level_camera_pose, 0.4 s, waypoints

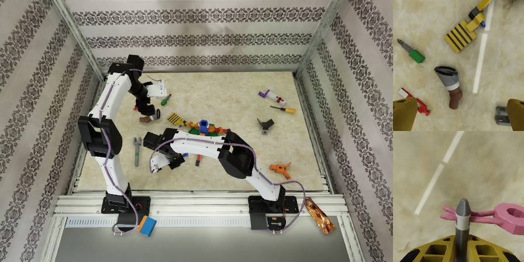R -118 908 358, -2 99 12, -49 -12 86, 9. L -216 771 573, 26 95 15, 12 12 -99, 80. Camera 966, -2 87 49, 100 2 0
R470727340498599512451488586009 L446693393526595515512512401080

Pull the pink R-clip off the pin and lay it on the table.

R470720340460591512442465574000 L447693392529595514517509402076
